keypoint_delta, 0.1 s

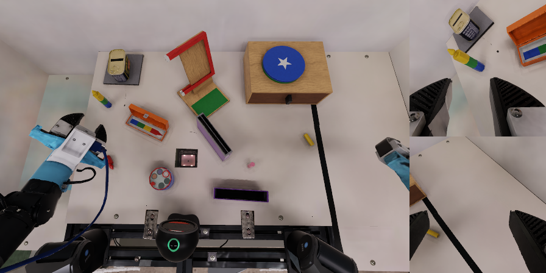R 407 358 52, 48 65 59, 78 0 -63, 92. L -322 481 175, 0 51 86, 68 63 -37, 42. Camera 585, -1 96 28, 100 1 0

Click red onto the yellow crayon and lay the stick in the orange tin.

R500500500496500503504500497 L508490488476536468517515499
